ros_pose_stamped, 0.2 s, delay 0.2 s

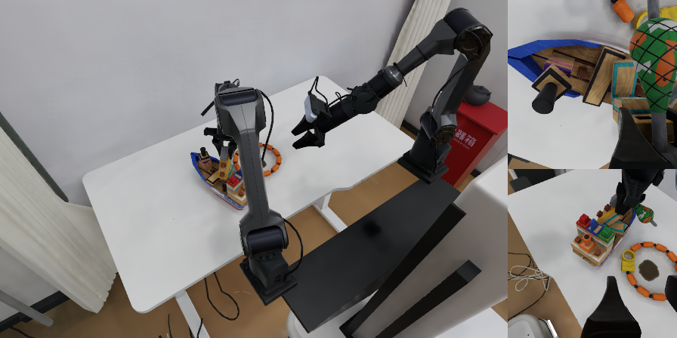R 227 16 266, 43 61 -67, 82 -58 0, 49. L 375 176 167, -10 15 -98, -79 -61 -1, 31. Camera -257 508 932, 53 -37 -77, -57 -82 0
right_pose: {position: {x: 0.2275, y: 0.0164, z: 0.2659}, orientation: {x: -0.811, y: -0.419, z: -0.362, w: 0.188}}
right_gripper: {position: 0.0492}
left_pose: {position: {x: 0.3755, y: 0.1764, z: 0.1668}, orientation: {x: -0.895, y: 0.437, z: 0.079, w: 0.043}}
left_gripper: {position: 0.0307}

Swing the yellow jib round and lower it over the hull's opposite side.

right_pose: {position: {x: 0.2275, y: 0.0164, z: 0.2660}, orientation: {x: -0.811, y: -0.419, z: -0.363, w: 0.188}}
right_gripper: {position: 0.0499}
left_pose: {position: {x: 0.3634, y: 0.1914, z: 0.1688}, orientation: {x: -0.940, y: 0.340, z: -0.022, w: -0.006}}
left_gripper: {position: 0.0000}
